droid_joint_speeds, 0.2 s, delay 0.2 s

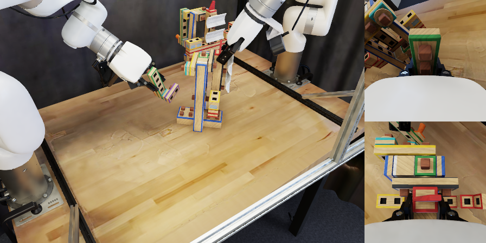R joints 34 -19 -10 47 -38 58 -95, -56 -99 256, 35 37 -86, 72 -70 -1, 31. L joints 207 6 -180 39 -72 59 -16, 35 86 177, -64 -52 -56, -26 84 -49, 31. Camera -679 499 700, 63 -45 -64, -58 -82 0

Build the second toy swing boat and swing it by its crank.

[0.00, 0.00, 0.00, 0.00, 0.00, 0.00, 0.00, 1.00, -0.07, 0.00, -0.06, -0.07, -0.37, -0.13, -0.87, 1.00]
